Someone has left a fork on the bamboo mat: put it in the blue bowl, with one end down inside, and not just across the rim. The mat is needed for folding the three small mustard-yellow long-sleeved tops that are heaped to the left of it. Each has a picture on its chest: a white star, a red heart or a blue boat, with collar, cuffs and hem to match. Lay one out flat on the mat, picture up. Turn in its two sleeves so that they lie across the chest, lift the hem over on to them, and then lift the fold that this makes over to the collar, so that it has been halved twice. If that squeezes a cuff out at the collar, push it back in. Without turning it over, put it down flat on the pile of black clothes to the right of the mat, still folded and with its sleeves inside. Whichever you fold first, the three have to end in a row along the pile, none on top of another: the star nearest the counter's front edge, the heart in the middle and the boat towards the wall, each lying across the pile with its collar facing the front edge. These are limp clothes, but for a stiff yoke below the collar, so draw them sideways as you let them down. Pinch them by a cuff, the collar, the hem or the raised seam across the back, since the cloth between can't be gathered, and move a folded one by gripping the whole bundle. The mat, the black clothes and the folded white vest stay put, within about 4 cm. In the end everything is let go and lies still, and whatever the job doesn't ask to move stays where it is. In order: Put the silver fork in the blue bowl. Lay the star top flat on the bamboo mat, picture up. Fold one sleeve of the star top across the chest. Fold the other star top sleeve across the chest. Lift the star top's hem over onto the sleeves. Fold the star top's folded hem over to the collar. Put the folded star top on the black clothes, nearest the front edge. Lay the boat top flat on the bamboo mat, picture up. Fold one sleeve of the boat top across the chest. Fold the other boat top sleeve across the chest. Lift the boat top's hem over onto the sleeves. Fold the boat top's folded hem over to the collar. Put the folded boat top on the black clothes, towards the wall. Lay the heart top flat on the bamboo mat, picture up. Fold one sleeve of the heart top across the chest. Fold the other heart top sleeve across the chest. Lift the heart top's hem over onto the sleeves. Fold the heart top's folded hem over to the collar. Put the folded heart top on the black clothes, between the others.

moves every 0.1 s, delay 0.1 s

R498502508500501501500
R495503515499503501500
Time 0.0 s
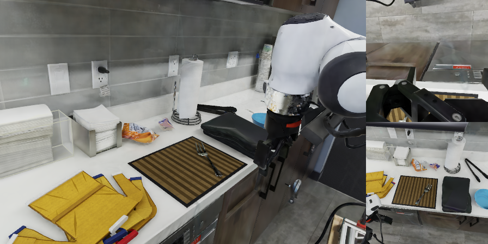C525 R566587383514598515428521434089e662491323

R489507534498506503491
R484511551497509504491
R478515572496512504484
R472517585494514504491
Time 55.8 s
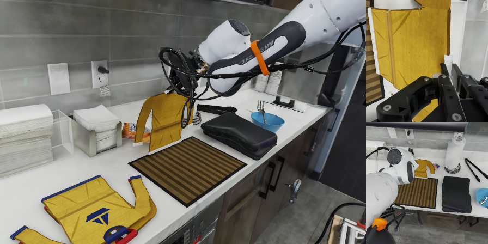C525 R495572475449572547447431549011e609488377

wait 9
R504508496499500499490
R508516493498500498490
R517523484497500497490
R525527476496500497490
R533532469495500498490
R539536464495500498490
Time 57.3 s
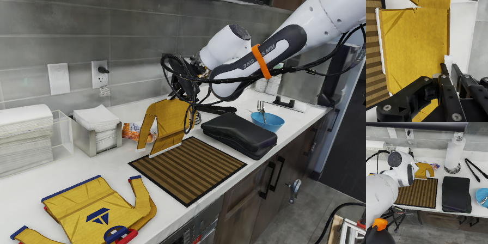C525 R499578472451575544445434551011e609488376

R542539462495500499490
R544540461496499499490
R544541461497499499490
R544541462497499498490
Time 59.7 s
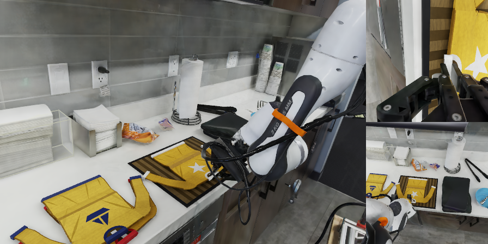C525 R541632432465589531435454561011e606488375

R503501500
hold
hold
hold
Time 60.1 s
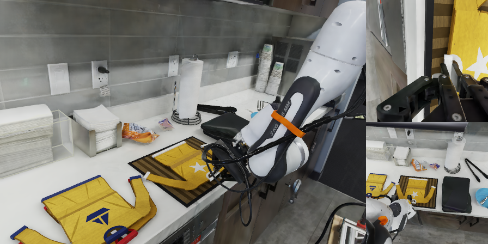C525 R542632432466588532435453560011e606489375

hold
R500499500500500500517
R500499500500500500517
R500499500500500500517
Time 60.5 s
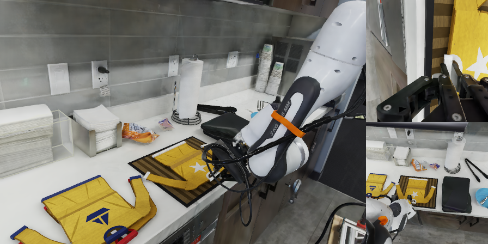C525 R542632432466588532435453560015e606489375

R500499500500500500508
hold
hold
hold
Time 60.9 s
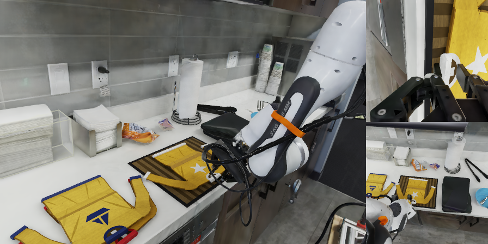C525 R542632432466588532435453560028e606489375

hold
hold
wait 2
R501490498
R503481496
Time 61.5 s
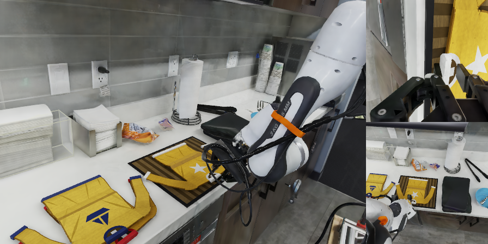C525 R542632432466588532435453560028e606488374

R502475495499499500500
R501472492
R490477493496496498500
R478484494495494497500
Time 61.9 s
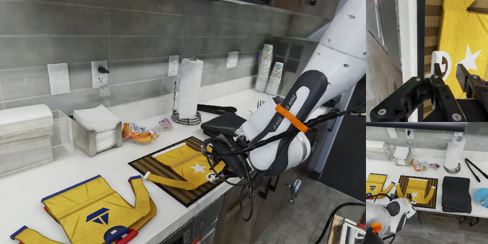C525 R541627432465588532435453559028e610486371

R460492496493491495500
R446497500491489495500
R436501502491488493500
R432506504491487492500
